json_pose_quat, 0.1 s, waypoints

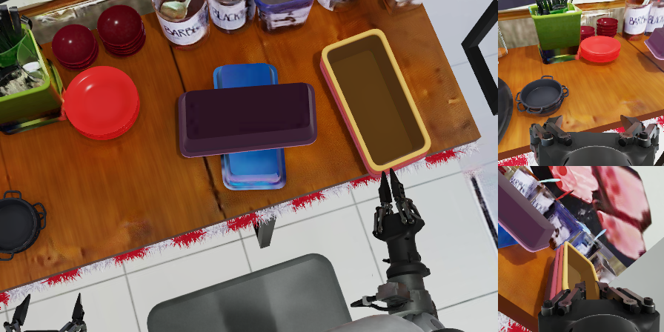R 319 -322 136, 96 -22 -15, -5 -69 72, 18. L 296 319 129, 78 -24 -58, -29 -96 0, 89. Camera 134 9 1248, 24 -8 -97, -31 -95 0
{"right": {"position": [0.319, -0.322, 0.136], "rotation": [0.327, 0.724, 0.221, 0.566], "gripper": 0.018}, "left": {"position": [0.296, 0.319, 0.129], "rotation": [0.069, 0.879, -0.130, 0.454], "gripper": 0.089}}

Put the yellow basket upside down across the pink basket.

{"right": {"position": [0.302, -0.343, 0.100], "rotation": [0.565, 0.616, 0.366, 0.409], "gripper": 0.019}}
